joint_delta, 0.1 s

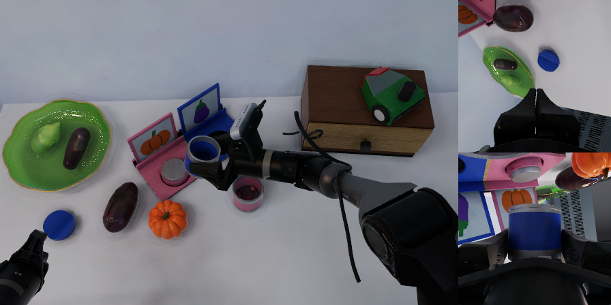R joints 25 127 -73 -64 -51 51, 413 65 127, 31 92 -25, -91 37 21, 66. L joints 8 37 -28 0 45 -60, 192 322 195, 64 11 -76, -72 43 -54, 0. Camera 3 2 855, 49 1 -87, -1 -100 -2

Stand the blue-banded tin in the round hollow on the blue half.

R474567377463600549483
